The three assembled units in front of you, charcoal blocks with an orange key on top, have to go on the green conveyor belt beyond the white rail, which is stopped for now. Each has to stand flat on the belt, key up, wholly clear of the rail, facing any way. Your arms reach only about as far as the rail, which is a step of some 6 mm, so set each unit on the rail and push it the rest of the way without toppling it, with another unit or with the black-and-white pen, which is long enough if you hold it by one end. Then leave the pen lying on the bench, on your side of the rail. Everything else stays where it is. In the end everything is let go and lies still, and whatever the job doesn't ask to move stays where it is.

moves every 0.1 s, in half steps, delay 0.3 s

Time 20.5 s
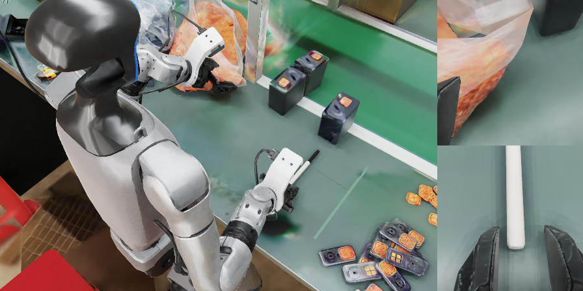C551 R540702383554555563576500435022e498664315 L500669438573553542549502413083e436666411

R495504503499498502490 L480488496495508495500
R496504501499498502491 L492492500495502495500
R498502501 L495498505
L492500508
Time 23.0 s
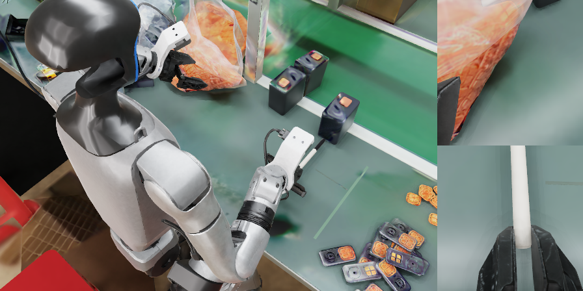C551 R544695388550563560577499437010e505663321 L487667438579553531537500407083e416660414

R503492503
R501494502
R501496502
hold
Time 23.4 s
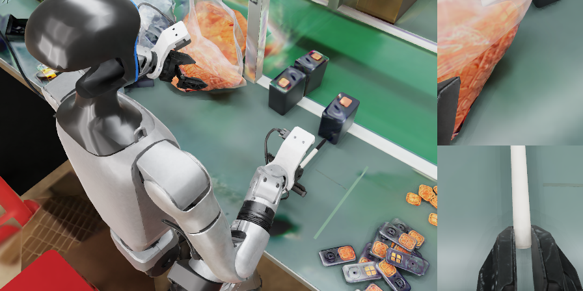C551 R544695388551562560577500436010e505663321 L487667438579553531537500407083e416660414

hold
hold
hold
R507500510
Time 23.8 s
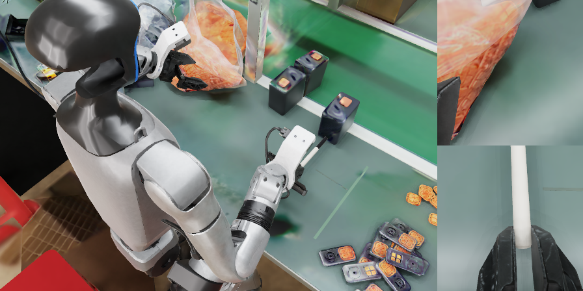C551 R544694389551561560577500436010e506663322 L487667438579553531537500407083e416660414

R515500521
R529504531498498501491
R533510536
R536512541
R536514541
R539514540
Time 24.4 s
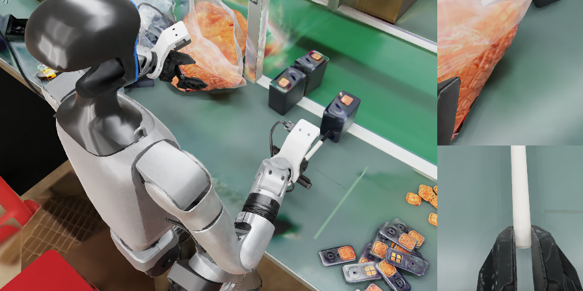C551 R549693395550560562577501436010e509662327 L487667438579553531537500407083e416660414

R539512544
R542514543
R542512543
R541510541
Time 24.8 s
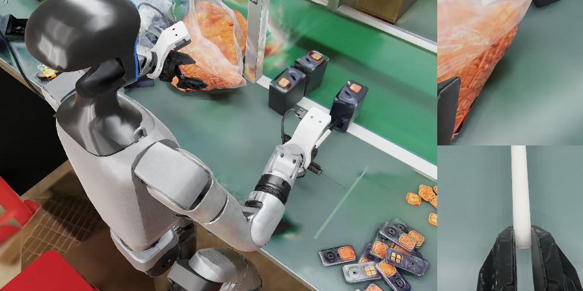C551 R555693403550561562577501437010e513659337 L487667438579553531537500407083e416660414

R537512538
R533512530
R529510523
R524508517
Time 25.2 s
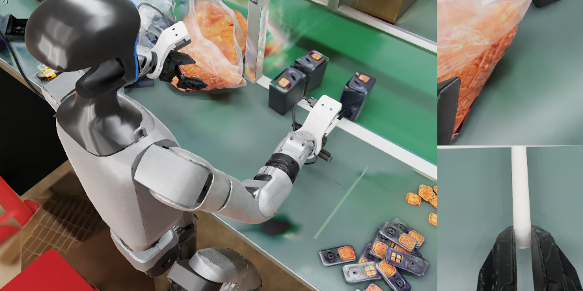C551 R562694412549561562577502436010e516654348 L487667438579553531537500407083e416660414

R523504515
R516502509
R507506498
R506502493e501502498
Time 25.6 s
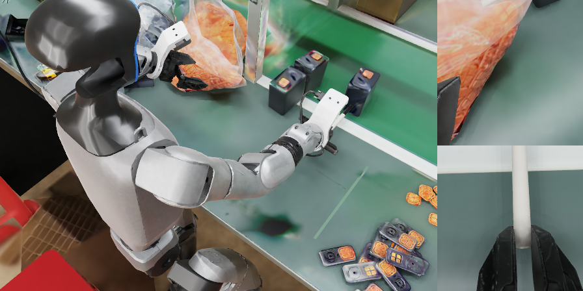C551 R565695417549562561577502436010e516649357 L487667438579553531537500407083e416660414

R502496501
R484494491
R461496485
R411486475501492496491
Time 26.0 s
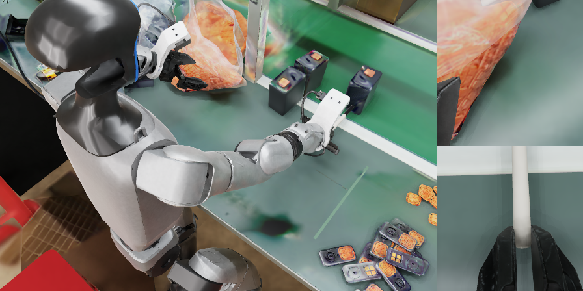C551 R566696417549562561577502436010e516647360 L487667438579553531537500407083e416660414

R382476469504490495491
R361466463506488493491
R357472453504492495491
R358470472505490495491
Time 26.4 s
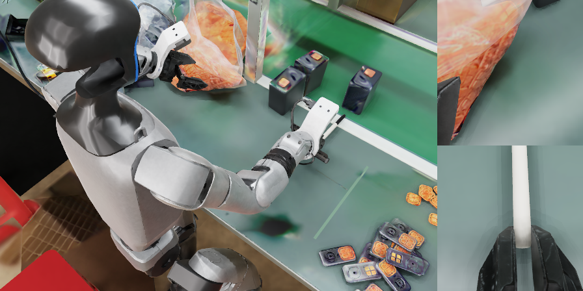C551 R555699409549564559577500436010e511658346 L487667438579553531536500407083e416660414

R360476488505490497491
R382482521503488497491
R400490545501488496491
R435498546499490496491e466508540
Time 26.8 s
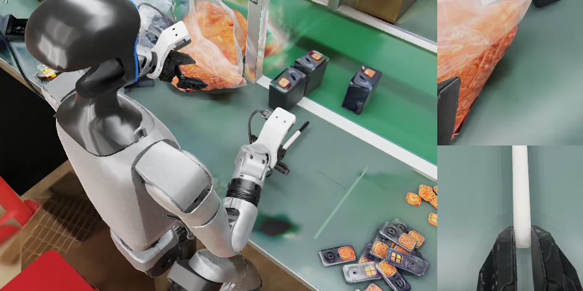C551 R533696403548563562579500439010e501667335 L487667438579553531536500407083e416660414

R460506532497492497491e474504532
R484506514497496497491
R490504506
R494504500
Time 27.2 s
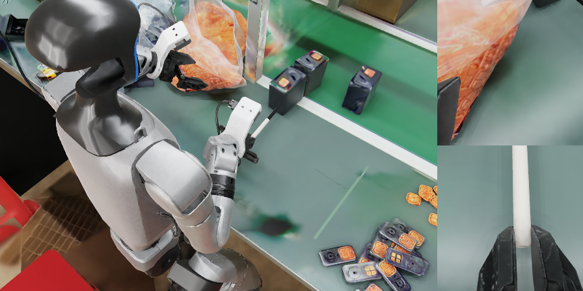C551 R517694410544561566583501444010e494669338 L487667438579553531536500407083e416660414

R494502500
R494502500
R494502500
R494502500
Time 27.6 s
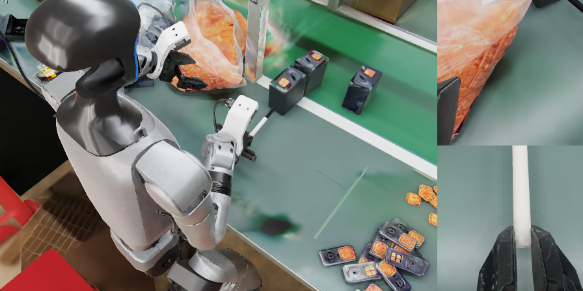C551 R516694411544561566583499445010e493669339 L487667438579553531536500407083e416660414

R496502499
hold
hold
hold
hold
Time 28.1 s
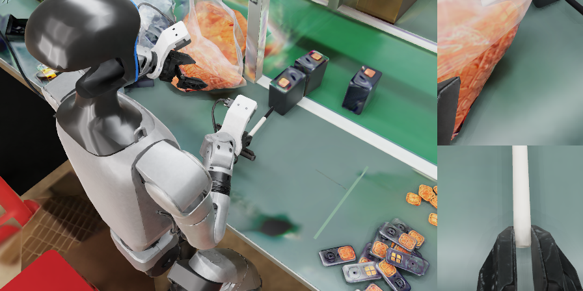C551 R516694411544561566584499445010e493669340 L487667438579553531536500407083e416660414

R510500509500496500491
R517500519500494500491
R533500532
R544502535
R551502541
R553502542
R555504542
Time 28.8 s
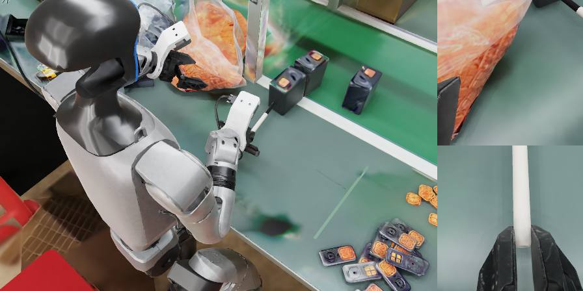C551 R519694415542561567586498449010e496668343 L487667438579553531536500407083e416660414

R555504540
R555502542
R557500541
R558500539
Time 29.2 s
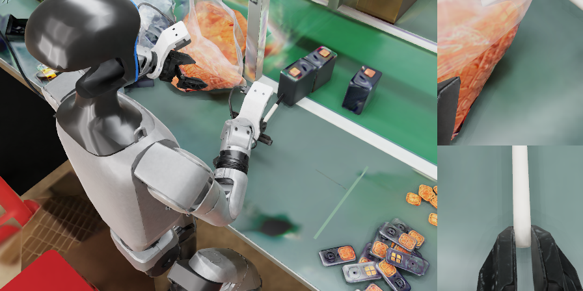C551 R526695423541561568586499449010e501664350 L487667438579553531537500407083e416660414

R555498540
R548500530
R541500524
R536498519
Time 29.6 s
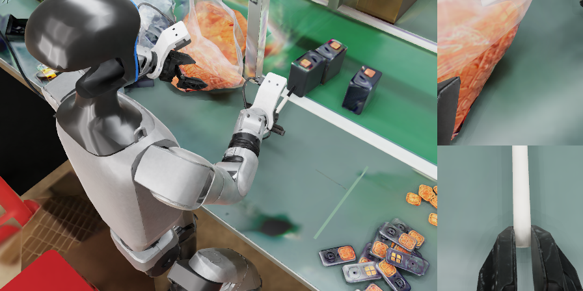C551 R534695431540562567586500449010e504658359 L487667438579553531537500407083e416660414

R532494519
R525492513
R520494504
R515492500
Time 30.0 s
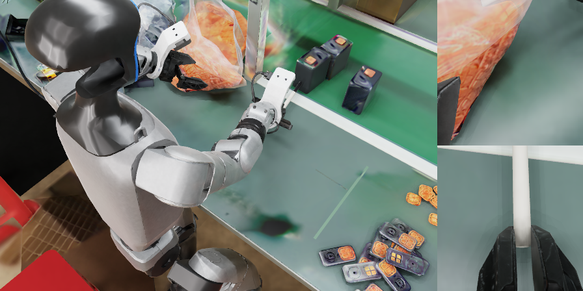C551 R538696435540563567586500449010e505651366 L487667438579553531537500407083e416660414

R512488501
R502488486
R494492469
R466490443502498499491
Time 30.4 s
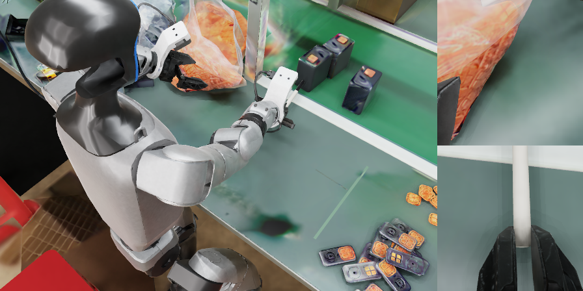C551 R540697436540563567586501448010e505649368 L487667438579553531537500407083e416660414

R445482428
R442480432504494499491
R451482445505494497491
R471496471e475524464
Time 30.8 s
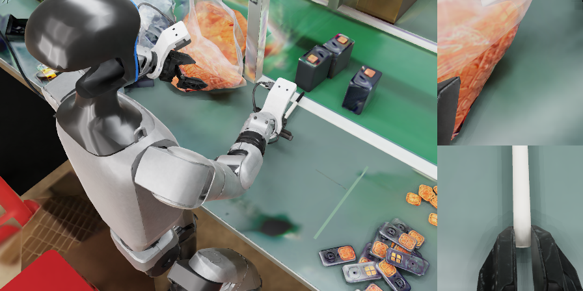C551 R536700424542565564584500446010e505659356 L487667438579553531537500407083e416660414

R483508485e478514481
R497512497
R503514497
R503512497
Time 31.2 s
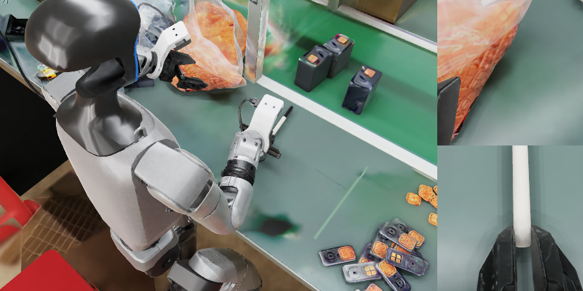C551 R530700416540564565586500448010e501666345 L487667438579553531537500407083e416660414

R499508498
hold
hold
hold
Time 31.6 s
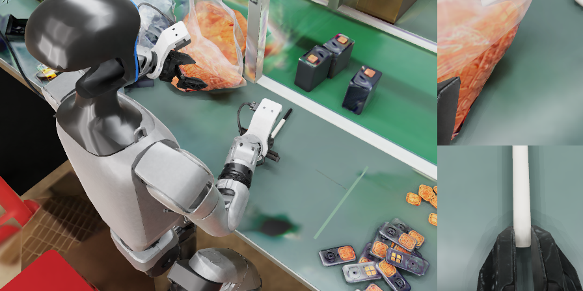C551 R530702415541563566585499448010e500667344 L487667438579553531537500407083e416660414

R501500498500502500521
R500500500500500500521
R500500500500500500516
hold
hold
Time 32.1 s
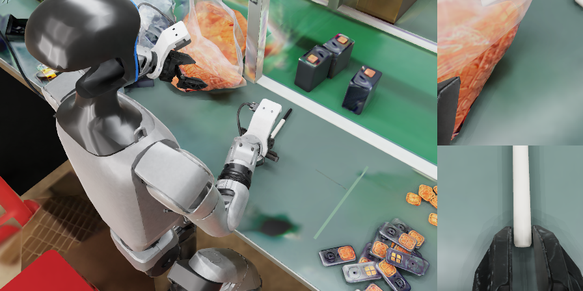C551 R530702415541563566585499448020e500667344 L487667438579553531537500407083e416660414

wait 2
R500480500
R500460500
R502430501
R502412501
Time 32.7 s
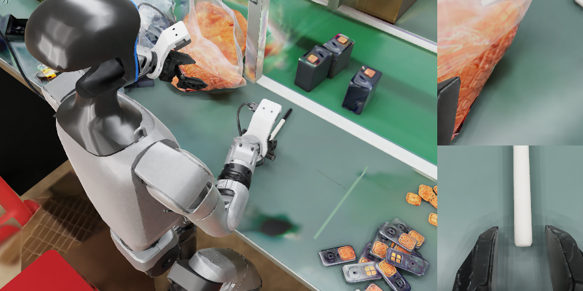C551 R530702415541563566585499448029e500667344 L487667438579553531537500407083e416660414

R500424500
R501448498
R498474499
R498486501
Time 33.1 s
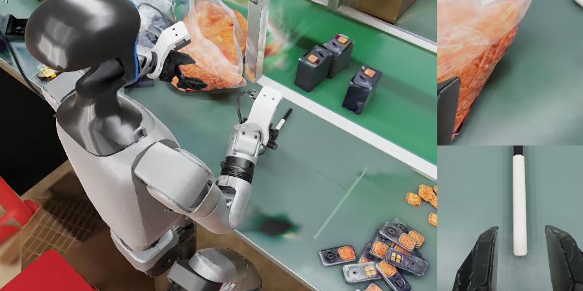C551 R530689416542563566585498448029e501666346 L487667438579553531537500407083e416660414

R499494502
R499494502
R499494504
R499494504
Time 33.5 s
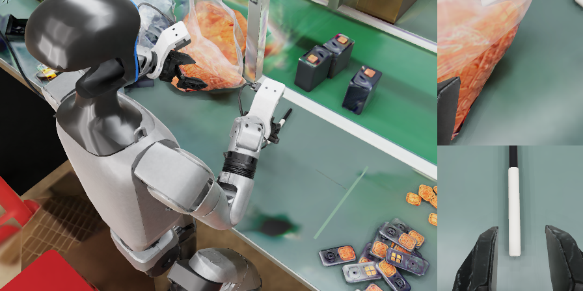C551 R530687415541563565585498448029e502665347 L487667438579553531537500407083e416660414

R499496502
hold
hold
hold
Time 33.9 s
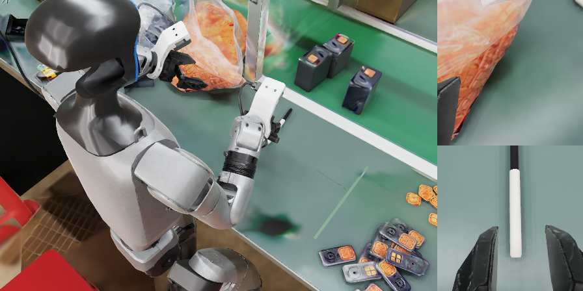C551 R530686416541563566585499448029e502665347 L487667438579553531537500407083e416660414

hold
hold
hold
hold
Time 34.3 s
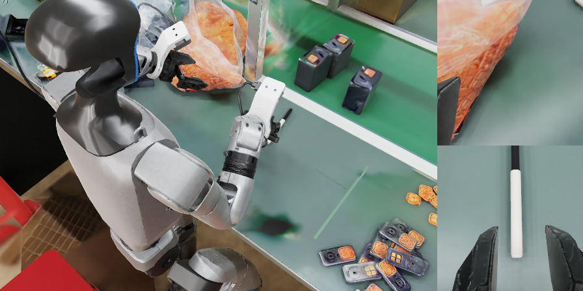C551 R530686416541563566585499448029e502665347 L487667438579553531537500407083e416660414

hold
hold
hold
hold
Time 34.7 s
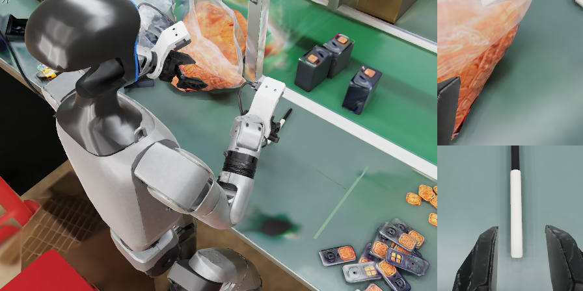C551 R530686416541563566585499448029e502665347 L487667438579553531537500407083e416660414

hold
hold
hold
hold
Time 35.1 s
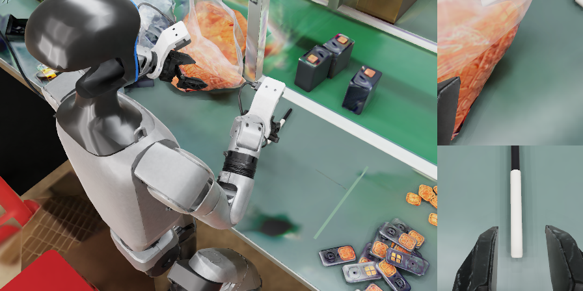C551 R530686416541563566585499448029e502665347 L487667438579553531537500407083e416660414

done
